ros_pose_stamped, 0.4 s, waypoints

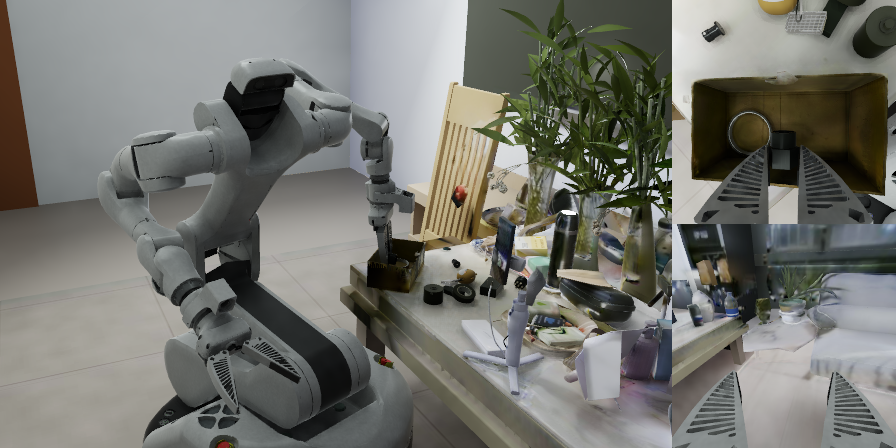R 336 -267 174, 93 -2 -38, -2 -100 0, 119. L -120 528 61, 3 11 -99, 48 -87 -8, 39. Base. Camera 1148 -858 846, -69 64 -34, 68 73 0
right_pose: {position: {x: 0.3358, y: -0.2669, z: 0.1742}, orientation: {x: 0.830, y: -0.009, z: 0.557, w: 0.004}}
right_gripper: {position: 0.1191}
left_pose: {position: {x: -0.1204, y: 0.5279, z: 0.0615}, orientation: {x: -0.968, y: -0.246, z: -0.026, w: 0.050}}
left_gripper: {position: 0.0388}
base: {forward: 0.0000, left: 0.0000, turn_left: 0.000}

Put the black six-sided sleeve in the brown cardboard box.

right_pose: {position: {x: 0.3358, y: -0.2669, z: 0.1743}, orientation: {x: 0.830, y: -0.009, z: 0.557, w: 0.004}}
left_pose: {position: {x: -0.1229, y: 0.5260, z: 0.0475}, orientation: {x: -0.968, y: -0.246, z: -0.026, w: 0.050}}
left_gripper: {position: 0.0336}
